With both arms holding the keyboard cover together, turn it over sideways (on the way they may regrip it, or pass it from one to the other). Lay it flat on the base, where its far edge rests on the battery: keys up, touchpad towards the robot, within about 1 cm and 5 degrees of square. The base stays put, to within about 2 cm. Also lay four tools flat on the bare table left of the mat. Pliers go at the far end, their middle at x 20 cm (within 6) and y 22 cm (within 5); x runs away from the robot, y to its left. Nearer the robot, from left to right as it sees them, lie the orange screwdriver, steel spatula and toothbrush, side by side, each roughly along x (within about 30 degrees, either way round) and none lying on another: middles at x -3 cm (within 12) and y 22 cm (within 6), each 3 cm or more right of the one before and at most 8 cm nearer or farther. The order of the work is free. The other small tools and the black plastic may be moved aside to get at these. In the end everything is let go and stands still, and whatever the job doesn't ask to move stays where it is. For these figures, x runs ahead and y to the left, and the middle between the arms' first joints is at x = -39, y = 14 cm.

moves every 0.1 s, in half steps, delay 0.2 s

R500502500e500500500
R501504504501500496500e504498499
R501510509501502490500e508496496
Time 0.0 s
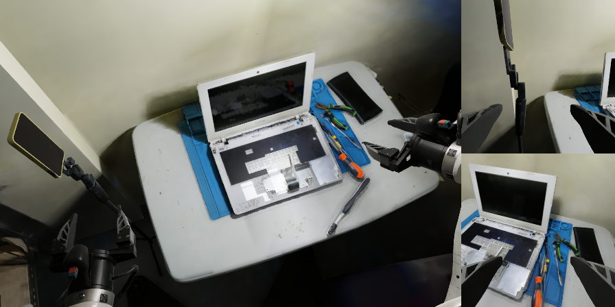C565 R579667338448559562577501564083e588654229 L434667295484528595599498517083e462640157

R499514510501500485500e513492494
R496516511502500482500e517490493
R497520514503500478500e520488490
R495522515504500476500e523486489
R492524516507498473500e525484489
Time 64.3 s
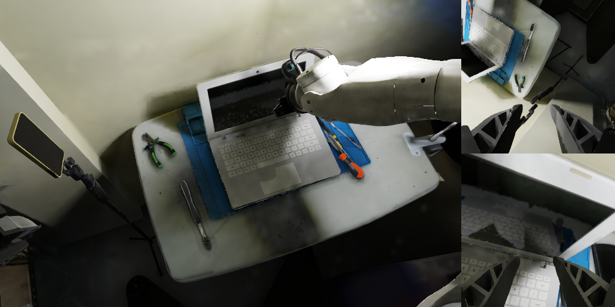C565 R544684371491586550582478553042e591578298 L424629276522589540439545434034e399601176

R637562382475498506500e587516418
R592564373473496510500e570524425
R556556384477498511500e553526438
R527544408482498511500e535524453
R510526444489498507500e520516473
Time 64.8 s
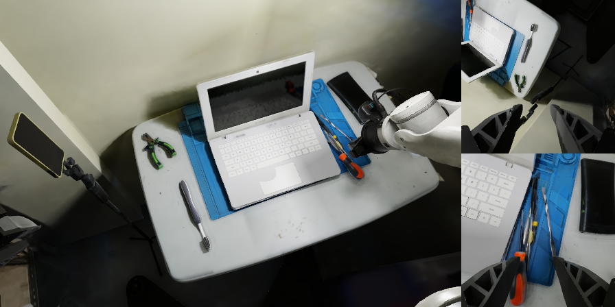C565 R581698345486594532581492558042e615580279 L424629276522589540439545434034e399601176

R503510478e508506490
R500502494
hold
hold
hold
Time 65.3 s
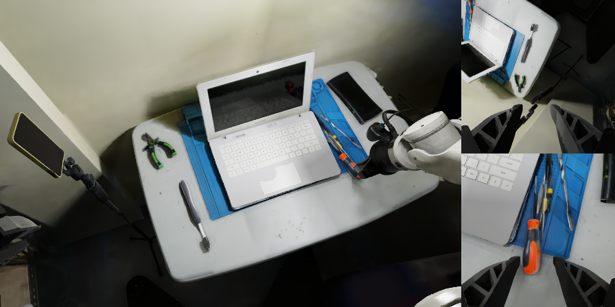C565 R583703335482595525580499559042e619583273 L424629276522589540439545434034e399601176

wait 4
R494510504500504500500
R491522508500506500500
R492526510500506500500
R496518505
R501518503
R501524503
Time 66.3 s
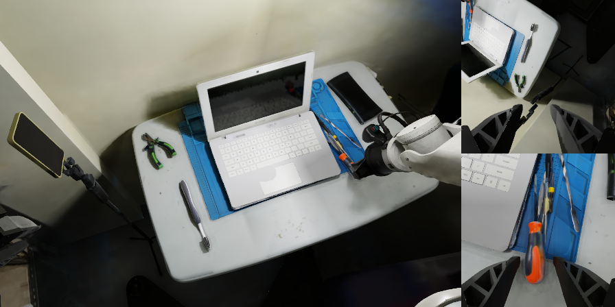C565 R582707336482595526583500556042e616583277 L424629276522589540439545434034e399601176

R502530501
R502522501
R501514503
R501508504
R501504504501500498460
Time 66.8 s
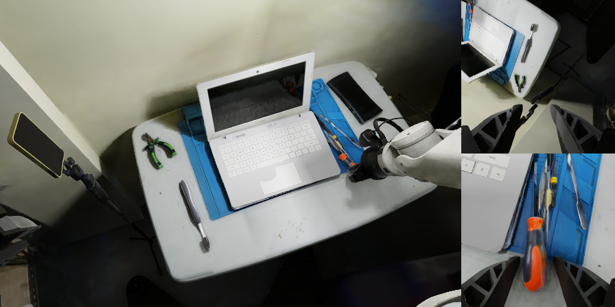C565 R582712335482595526583500556042e613585281 L424629276522589540439545434034e399601176

R499500502500500500460
R499498504500500500473
R499500504500500500473
R501500504500500500473
R501464498
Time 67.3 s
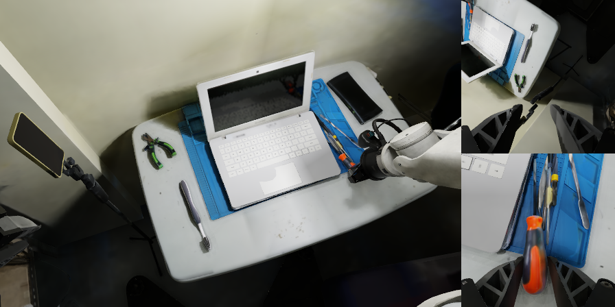C565 R582713335482595525583500556028e613585281 L424629276522589540439545434034e399601176

R502428494
R458420488
R417426484503504503490
R398428476
R402432473501502503490
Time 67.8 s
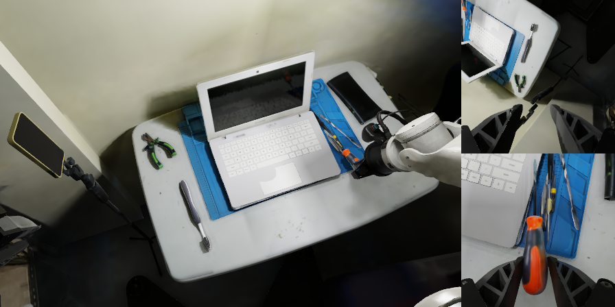C565 R578701333484595525584499555028e619583273 L424629276522589540439545434034e399601176

R401432475
R403432475499500502490
R403432473500500500490
R405432474502500501490
R407436470502500501490
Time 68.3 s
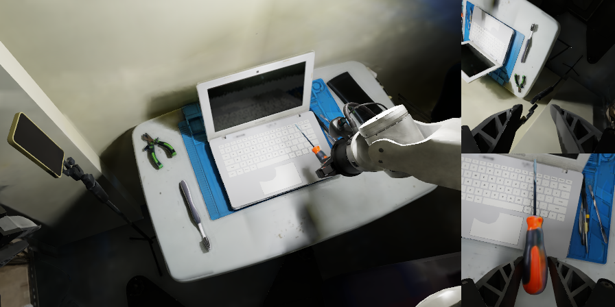C565 R554684327484595526586500551028e617578274 L424629276522589540439545434034e399601176

R406436472500500500490
R406436472500500500490
R407434475
R444462483
R482488496
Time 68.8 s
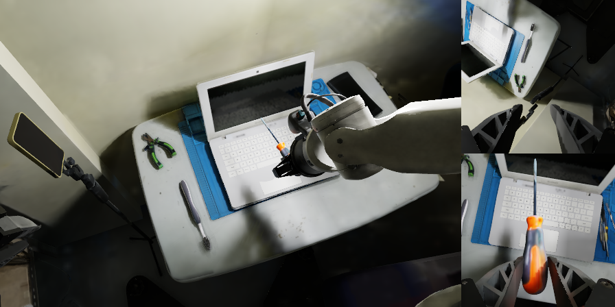C565 R530667320485595527588500548028e605566284 L424629276522589540439545434034e399601176

hold
hold
R499504504501502498490e492500506
R494514517504504495490e474500521
R486528535506504489490e450502540
R474544546509502486490e426512555
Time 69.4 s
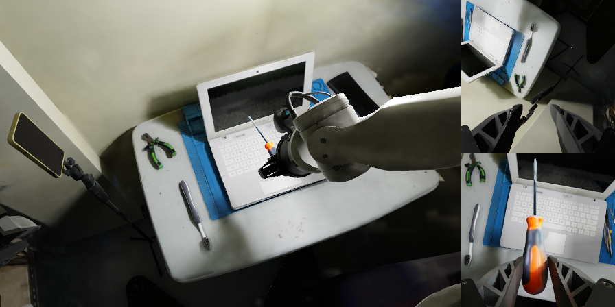C565 R526664319486595528587498549028e599563288 L424629276522589540439545434034e399601176

R450560546511500487490e404528565
R423576535508500490490e386548569
R394588513506498494490e371572564
R371600482e365594549
R350606443498500506490e363610531
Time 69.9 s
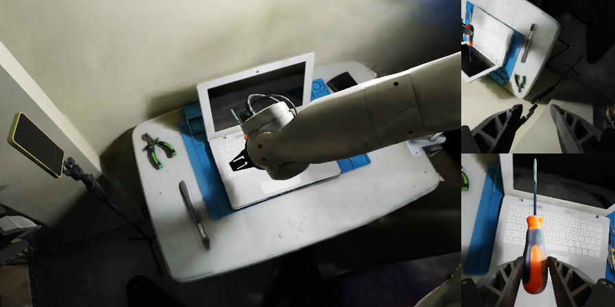C565 R513678330496593537587485546028e576570302 L424629276522589540439545434034e399601176

R342604410494502511490e370618509
R351594386490504511490e381618489
R365578374485506512490e399608474
R389558380485508512490e419590466
R417538402488508511490e441566467
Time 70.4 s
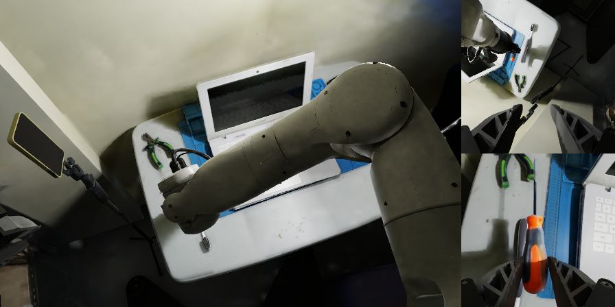C565 R475702311491593535589492545028e544596306 L424629276522589540439545434034e399601176

R452522437492504506490e465540478
R482510477e486516491
R495502496
hold
hold
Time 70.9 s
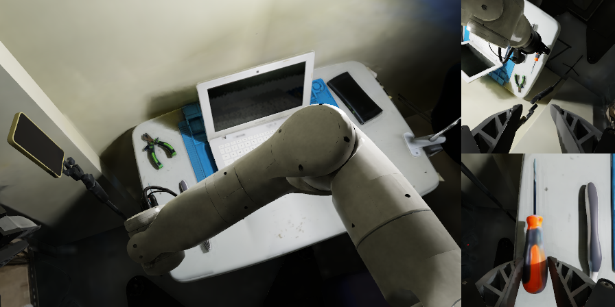C565 R461709295487595528591500542028e532609301 L424629276522589540439545434034e399601176

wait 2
R500512500
R500524500
R503532499
R503520499500500500515
R502508501500500500515
R500502500500500500512
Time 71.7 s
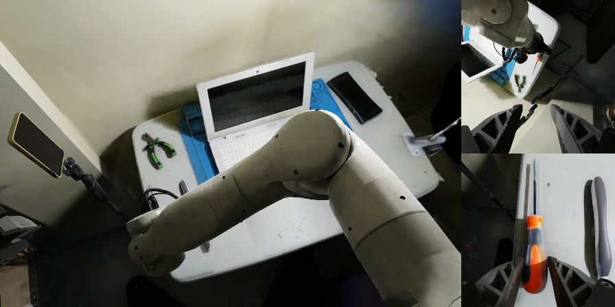C565 R460713294487595528591500541028e532611300 L424629276522589540439545434034e399601176

hold
hold
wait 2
R503464497
R503428492
R533418509500492500476
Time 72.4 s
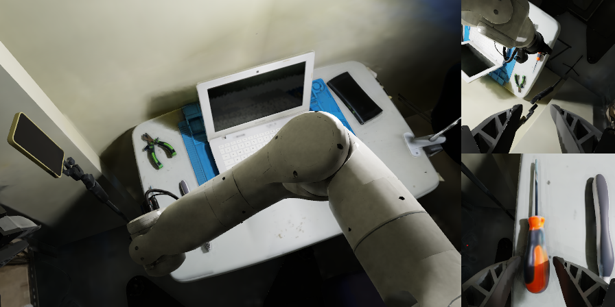C565 R461713294487595528591500541041e533610300 L424629276522589540439545434034e399601176

R570428524500486500476
R589432530502486501488
R586434525501484503500
R586434525500484500500
R588434526500486500500
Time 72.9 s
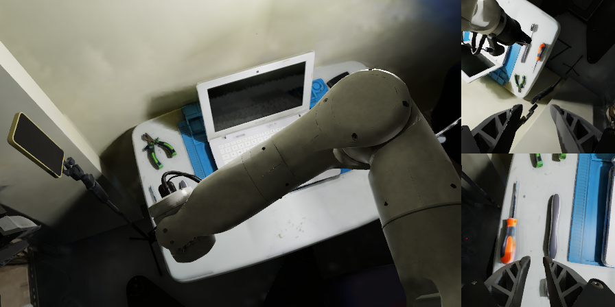C565 R475695298485595527587500550018e548597307 L424629276522589540439545434034e399601176

R552460515502492501500
R515486505
hold
hold
hold
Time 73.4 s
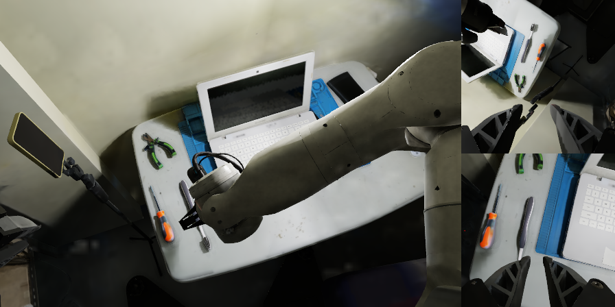C565 R488685302483595526583500556018e565587308 L424629276522589540439545434034e399601176

R497498503499500502500e504500499
R486498516499498508500e509504499
R470496538503498516500e518510498
R462492561506500521500e524516498
R458490574506498525500e531520496
R462488593510498527500e538522494
R475486605512496527500e543526491
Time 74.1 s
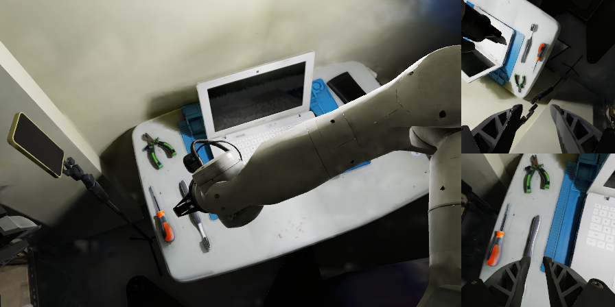C565 R481683310470591528580509559018e569589307 L424629276522589540439545434034e399601176

R490488615512496525500e549526487
R515492623514496520500e549528485
R540498624514494513500e553528480
R568508622514494509500e556526477
R596520615512494502500e555526474
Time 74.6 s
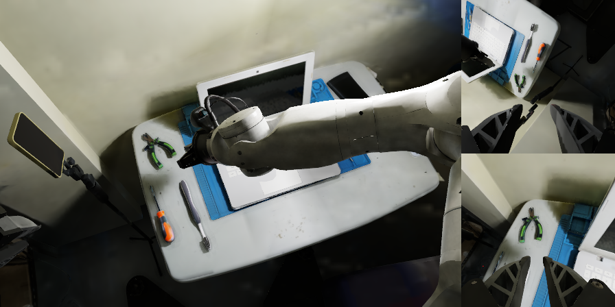C565 R477680338449578535572518567018e580595304 L424629276522589540439545434034e399601176

R625534604509494492500e556524471
R649542589505496487500e553520467
R670550573499498483500e553516467
R685554552497500478500e550514464
R695554535493502477500e548510466
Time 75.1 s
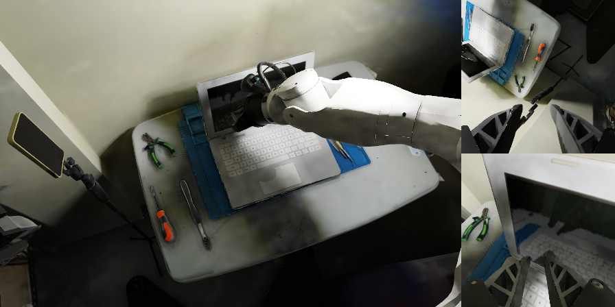C565 R506687363448578536566510574018e594601297 L424629276522589540439545434034e399601176

R693550515488504475500e541508465
R689544503486508474500e536506468
R672536491486510478500e533502471
R656528483487510481500e528500474
R627520480488508485500e522500478
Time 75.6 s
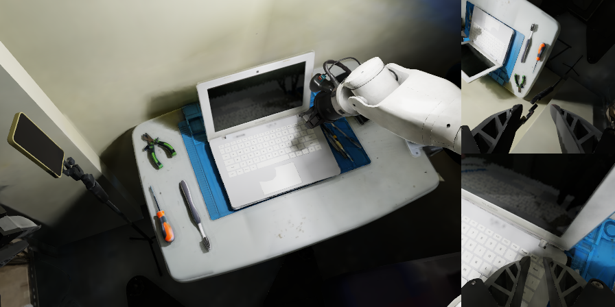C565 R554700368467590529568501573018e604603289 L424629276522589540439545434034e399601176

R592512483491506490500e516500484
R556506490494504494500e510500491
R524500498e503500497
R506498500
hold
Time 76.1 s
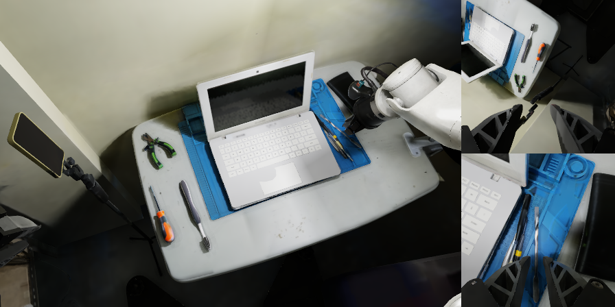C565 R578704364478595522571500570018e609603285 L424629276522589540439545434034e399601176

hold
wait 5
R500504500
R499508502
R499510502
R497510501
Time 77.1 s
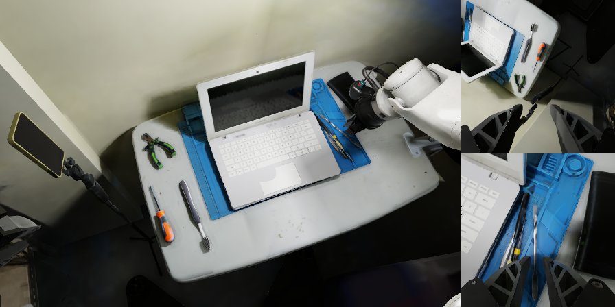C565 R579704364478595522572500570018e609603285 L424629276522589540439545434034e399601176

R497510501
R497510503
R497510503
R497510501
R498510499
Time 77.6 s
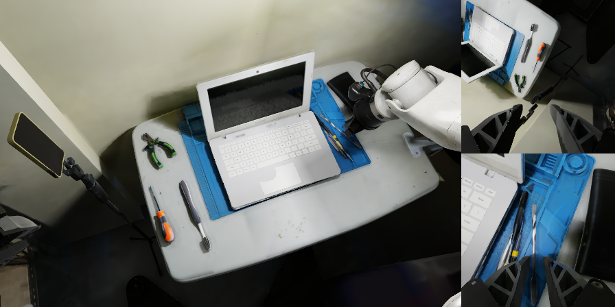C565 R579706365478595522572500570018e608604286 L424629276522589540439545434034e399601176

R498512499
R497512501
R497512501
R497510501
R498512499
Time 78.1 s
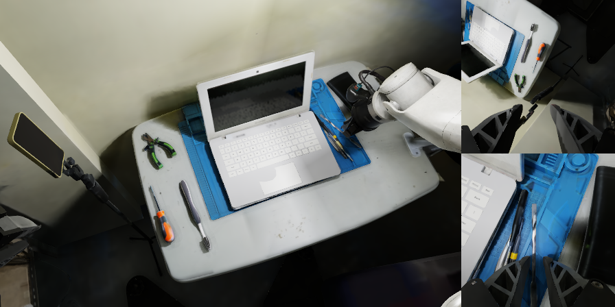C565 R578708365478595522572500570018e607605286 L424629276522589540439545434034e399601176

R498512499
R498512499
R497510501
R497510501
R498512499
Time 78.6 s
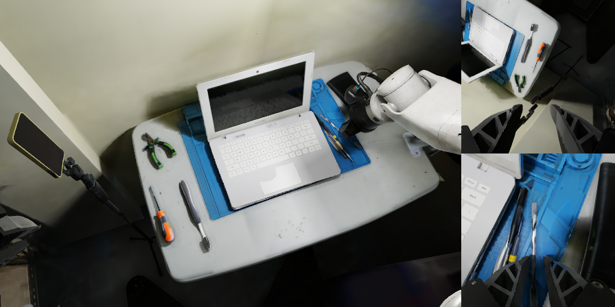C565 R578711365478595522572500570018e605606287 L424629276522589540439545434034e399601176

R498512499
R498512499
R498508499
R498508499
R500510500
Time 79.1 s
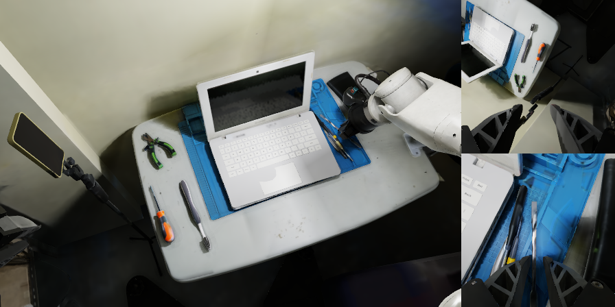C565 R578713365478595522572500570018e604608288 L424629276522589540439545434034e399601176

R498510499
R500510500
R500500500
R500500500
hold
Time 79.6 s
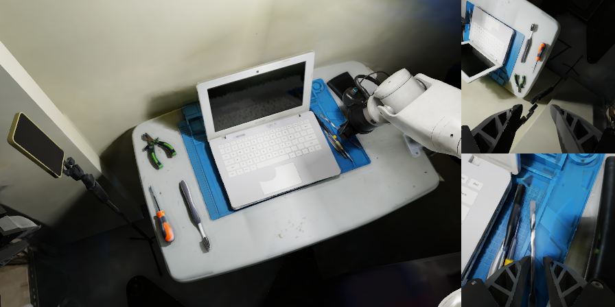C565 R578714366478595522572500569018e604608288 L424629276522589540439545434034e399601176

hold
R497500501502500501482
R497500501502500501482
R498500499500500500495
hold
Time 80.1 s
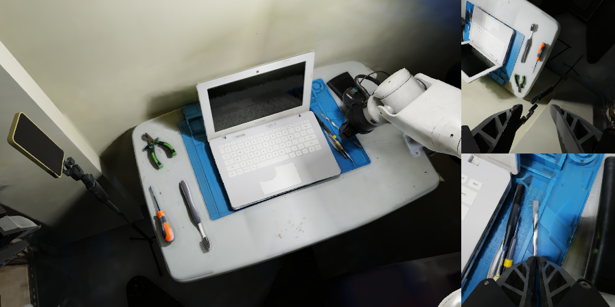C565 R578714366478595523572500569005e604608288 L424629276522589540439545434034e399601176

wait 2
R501464496
R503428492
R474418476502508501496
R440428454501512503496
R421434439501510504496
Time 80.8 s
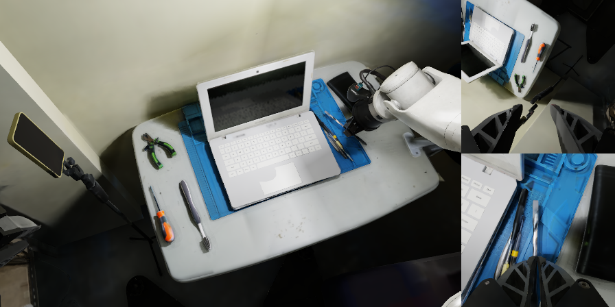C565 R578705364480595522574500568004e608604285 L424629276522589540439545434034e399601176

R427434441502512501496
R428436439502514501496
R428436438501514503496
R458462462
R484488490
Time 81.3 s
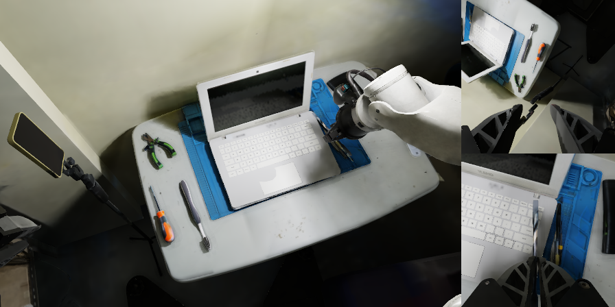C565 R561689349483595526583500556004e616599276 L424629276522589540439545434034e399601176

hold
hold
R491500501e497502503
R465504505501498504496e488506517
R420510506502496511496e474514533
R387516508504496514496e460520548
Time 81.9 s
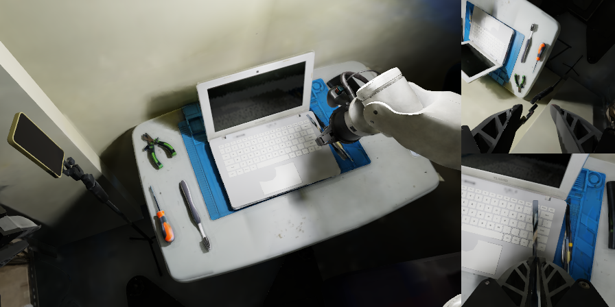C565 R556686346482595526584501555004e616598276 L424629276522589540439545434034e399601176

R362520502503498516496e446524560
R342522493501500515496e431524567
R332522479499500515496e417524569
R330522465498502512496e405520567
R335524452496504507496e392516563
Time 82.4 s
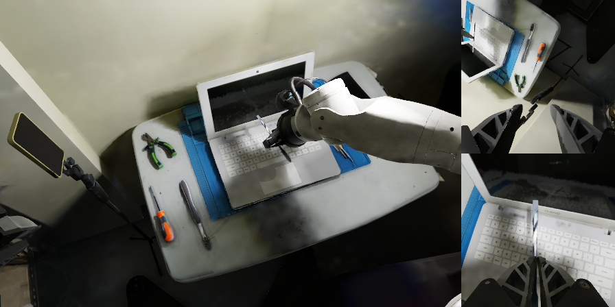C565 R522690346469591528583511555004e603603289 L424629276522589540439545434034e399601176

R346524437495504502496e384512556
R364524426496506499496e381506544
R387524417496508492496e378502535
R409524412496508486496e378498522
R430522415497508484496e384494511
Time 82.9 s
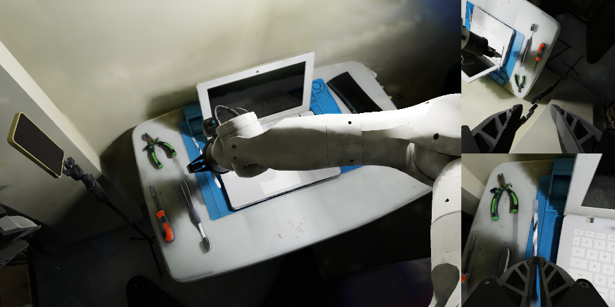C565 R482696331467591527586517549004e575607303 L424629276522589540439545434034e399601176

R451520420499508483496e396492503
R469516430502508482496e410490497
R481510443503504484496e426492494
R490506461502504488496e448492493
R494504479503502492496e468496495
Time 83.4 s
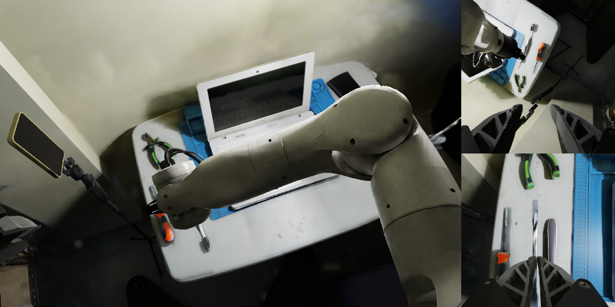C565 R468701309483595527591505541004e549606306 L424629276522589540439545434034e399601176

R498502495e486498497
hold
hold
hold
hold
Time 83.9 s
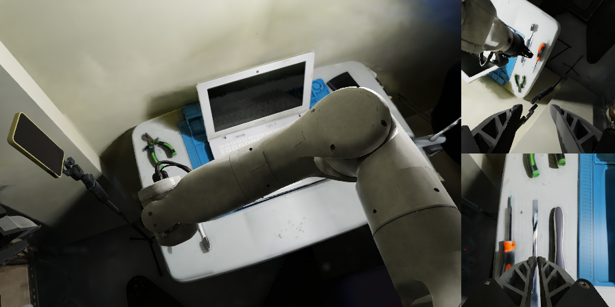C565 R467702305488595528592500540004e542605305 L424629276522589540439545434034e399601176

R499512502
R499524502
R501530498
R501530496
R501522496
R501522498
R500526500
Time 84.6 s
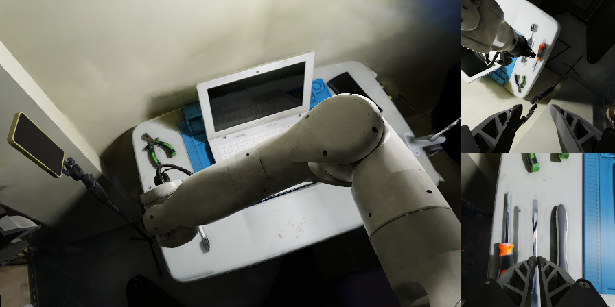C565 R467707306488595529592500540004e541608304 L424629276522589540439545434034e399601176

R501532496
R501532496
R501522496
R501508498498500499517
R499502497498500499516
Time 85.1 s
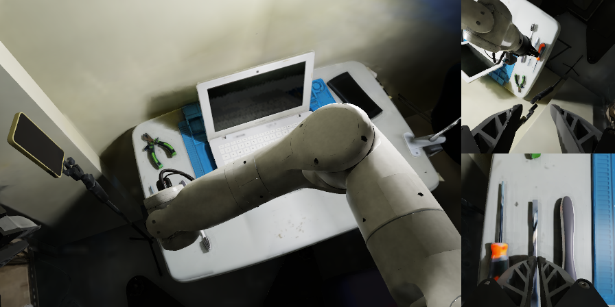C565 R467714305488595529592500540004e540611303 L424629276522589540439545434034e399601176

R499500497500500500511
hold
hold
hold
hold
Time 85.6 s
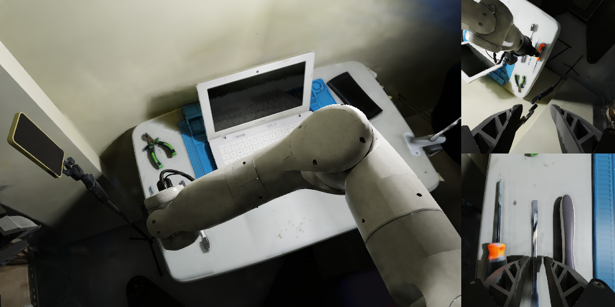C565 R467714305488595529592500540020e540611303 L424629276522589540439545434034e399601176

R501460496
R503420492
R516396491501500503530
R534396482501500503530
R541396478499500502517
R541394478
R522436491
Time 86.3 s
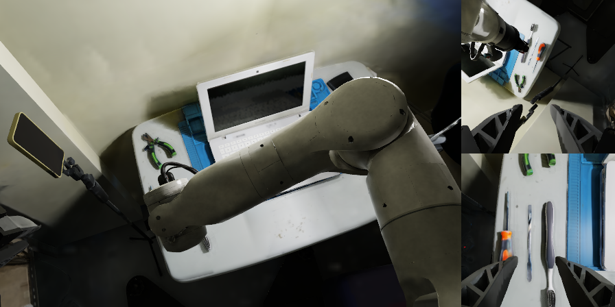C565 R473694301488595528592499540048e547601306 L424629276522589540439545434034e399601176

R504478499e506478502
Re497490501
hold
hold
hold
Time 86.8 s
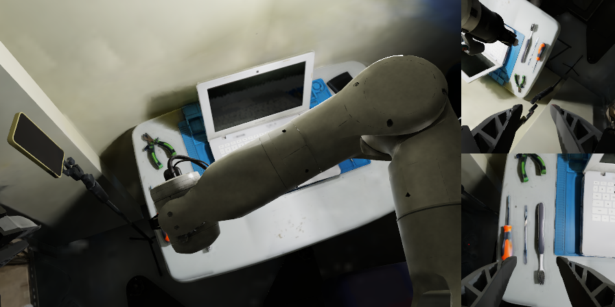C565 R477683299487595528592500540050e552593308 L424629276522589540439545434034e399601176

hold
hold
hold
hold
hold
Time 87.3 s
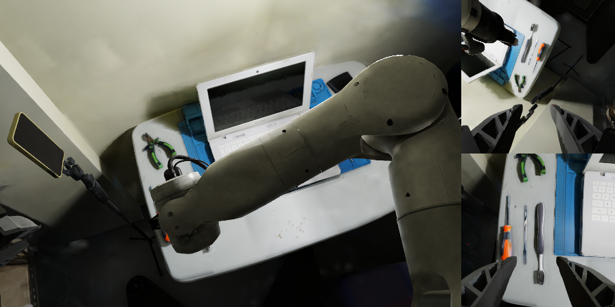C565 R477683299488595528592500540050e552593308 L424629276522589540439545434034e399601176

hold
hold
hold
hold
hold
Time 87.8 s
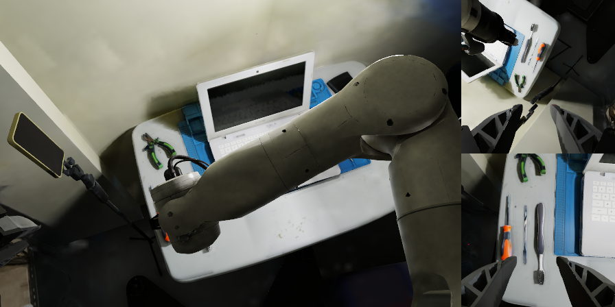C565 R477683299488595528592500540050e552593308 L424629276522589540439545434034e399601176

done
